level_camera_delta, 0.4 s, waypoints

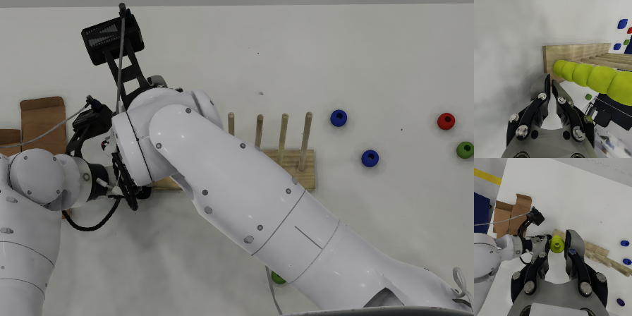R -125 812 384, -23 81 54, 92 0 39, 28. L -146 1034 344, 62 74 26, 77 -64 -1, 0. Camera 1052, 0 94 35, 100 0 0

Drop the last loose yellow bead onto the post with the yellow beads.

R499504500500500500489 L500500500
